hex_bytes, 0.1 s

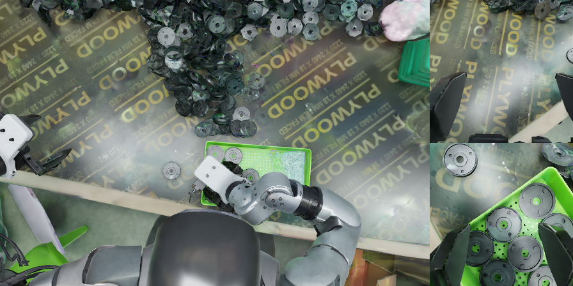R 14 813 9, -38 87 32, 64 0 77, 58. L -294 679 83, 51 70 49, 69 0 -72, 81. Camera 878, 2 99 10, 100 -2 0

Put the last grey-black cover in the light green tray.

8327CC8278138047E3485800800800800800800001
